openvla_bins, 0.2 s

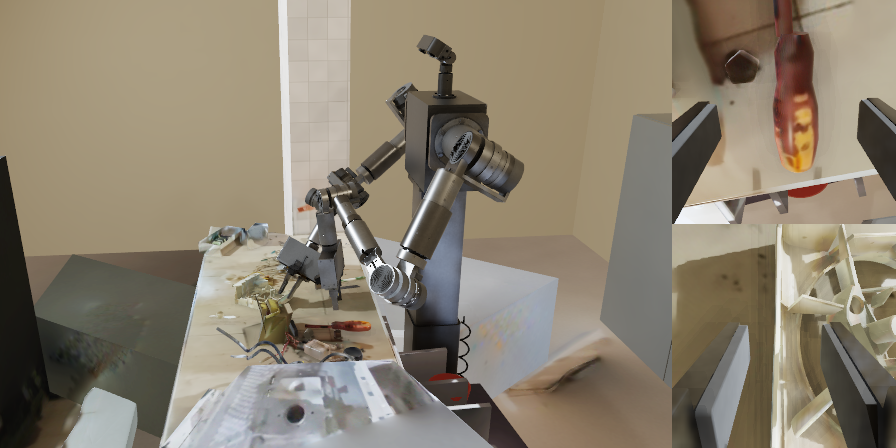R -154 210 1913, -49 87 -6, -82 -44 37, 26. L 3 216 1745, 13 94 32, 14 -33 93, 52. Camera 896, 0 -94 -34

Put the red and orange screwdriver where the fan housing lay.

128 125 128 128 128 128 82 131 130 129 128 128 128 169
